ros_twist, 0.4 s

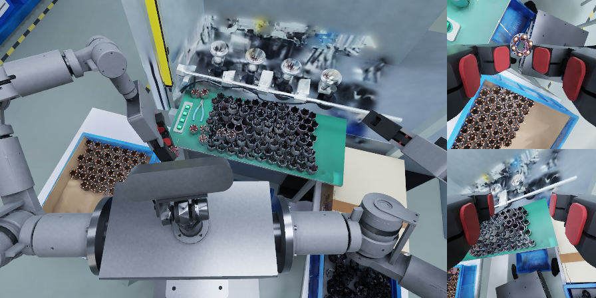R 339 -513 604, 79 -2 -61, -33 -86 -40, 106. L 418 126 303, -18 -25 -95, -96 -18 23, 14. Base. Head 7 48. Camera -23 -49 1216, 45 -3 -89, -1 -100 2

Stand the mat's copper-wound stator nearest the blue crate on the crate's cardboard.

right_twist: {linear: {x: 0.000, y: 0.000, z: 0.000}, angular: {x: 0.00, y: 0.00, z: 0.00}}
right_gripper: {position: 0.106}
left_twist: {linear: {x: -0.075, y: 0.186, z: -0.006}, angular: {x: -0.44, y: -0.02, z: -0.69}}
left_gripper: {position: 0.005}
cmd_vel: {linear: {x: 0.000, y: 0.000}, angular: {z: -0.002}}
head: {pan: 0.00, tilt: 0.00}
